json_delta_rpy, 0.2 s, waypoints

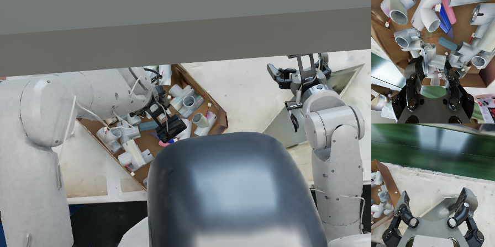R 453 -251 205, 79 10 -60, 15 -99 3, 121. L 391 99 90, 4 -18 -98, -52 84 -17, 48. Camera 126 32 1257, 18 -1 -98, -8 -100 0

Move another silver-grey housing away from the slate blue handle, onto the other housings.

{"left": {"position": {"x": -3.4, "y": 25.9, "z": 18.4}, "rotation": {"roll": 4.4, "pitch": 0.2, "yaw": 7.0}, "grip": 0.35}}
